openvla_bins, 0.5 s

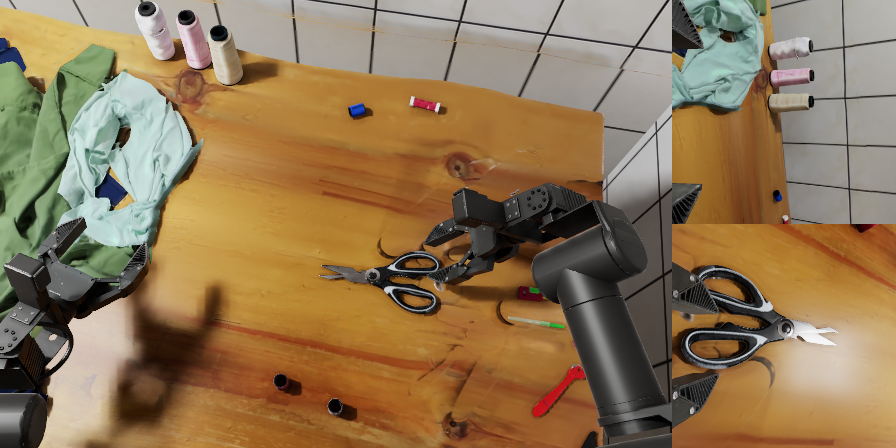R 167 56 976, -57 35 74, -1 -91 42, 56. L -342 3 906, 35 -71 61, 93 35 -13, 108. Camera 949, 0 -42 -91

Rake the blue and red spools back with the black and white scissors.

124 132 134 126 130 129 136 128 128 128 128 128 128 255
